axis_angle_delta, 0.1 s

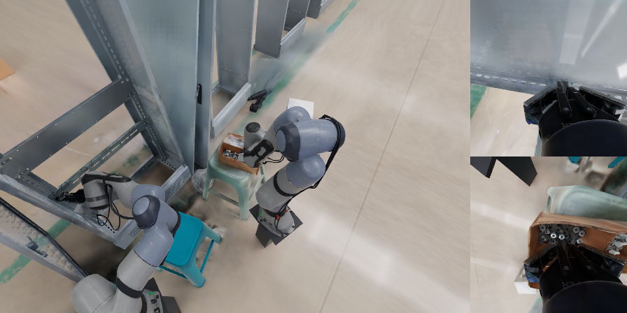R 306 -474 59, 6 -8 -100, 74 67 -1, 10. L 656 511 123, 50 86 -11, -5 16 99, 11. Camera -227 20 1208, 44 -31 -84, -58 -82 0

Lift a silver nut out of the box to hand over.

right position: -0.8 0.7 0.3; rotation: 0.98 0.10 0.18 0.6; gripper: 0.0
left position: 0.0 0.0 0.0; gripper: 0.0
